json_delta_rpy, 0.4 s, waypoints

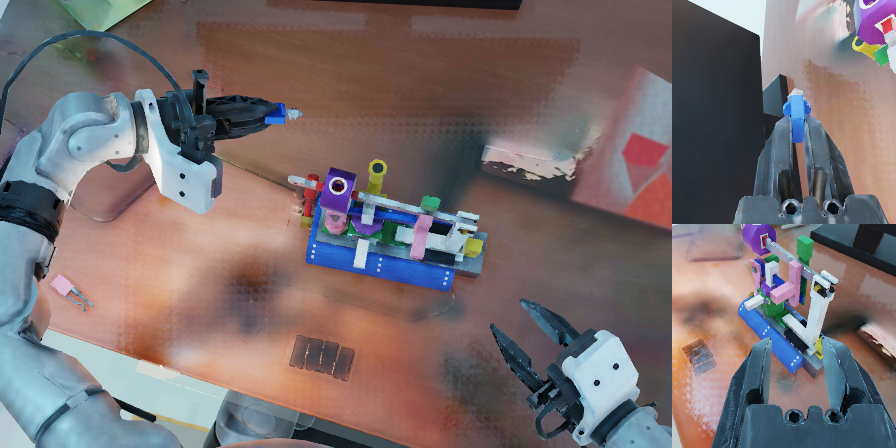R 225 -134 185, 55 76 -34, 81 -59 0, 33. L 358 145 194, 47 -82 -33, -63 -4 -78, 7. Camera 97 3 961, 22 6 -97, 26 -96 0

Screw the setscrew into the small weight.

{"right": {"rotation": {"roll": 0.0, "pitch": 0.0, "yaw": -0.1}, "grip": 0.41}, "left": {"position": {"x": -15.6, "y": -25.4, "z": 19.0}, "rotation": {"roll": 23.1, "pitch": -5.8, "yaw": -22.4}, "grip": 0.00}}
